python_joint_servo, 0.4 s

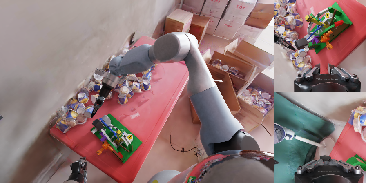R joints -119 -62 43 71 133 -24 -63, 557 -117 189, 1 82 -57, 50 -50 -71, 0. L joints -86 -39 111 -133 -28 18 24, 411 53 238, 46 -45 -77, -54 54 -64, 21. Camera 149 61 906, 34 -50 -80, -82 -57 0
right.servo_j([-2.081, -1.089, 0.746, 1.246, 2.318, -0.415, -1.101])
right.gripper.move(0.000)
left.servo_j([-1.496, -0.688, 1.941, -2.328, -0.486, 0.308, 0.415])
left.gripper.move(0.021)

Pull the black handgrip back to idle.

right.servo_j([-2.090, -1.081, 0.743, 1.286, 2.323, -0.381, -1.072])
